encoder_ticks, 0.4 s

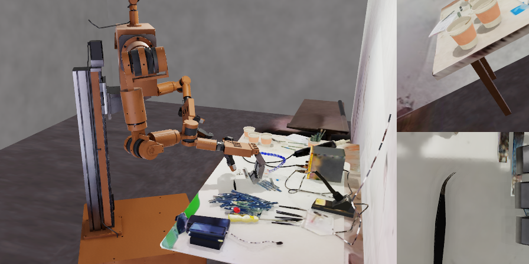R joints 96 -85 -119 -82 -75 39 80, 473 -248 30, -22 11 -97, -44 87 20, 64, tips -132 -48 136, -165 -119 129, -143 -148 125, -119 -175 117. L joints -85 -76 -117 92 -57 -115 3, 448 384 61, 93 28 -25, 28 -96 -2, 121, tips -131 38 143, -217 178 106, -191 208 105, -162 233 93. Torso joints 599. Base. Camera -84 -1885 858, 20 92 -34, 98 -21 0
3139,1078,695,1114,1197,2489,2961,64,-132,-48,136,-165,-119,129,-143,-148,125,-119,-175,117,1077,1179,718,3090,1399,741,2078,121,-131,38,143,-217,178,106,-191,208,105,-162,233,93,599,0,0,2048

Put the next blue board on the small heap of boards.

3147,1059,692,1140,1166,2539,2997,63,-133,-48,136,-164,-118,126,-142,-147,122,-119,-175,117,1077,1179,718,3090,1399,741,2078,121,-131,38,143,-217,178,106,-190,208,105,-161,233,93,599,0,0,2048
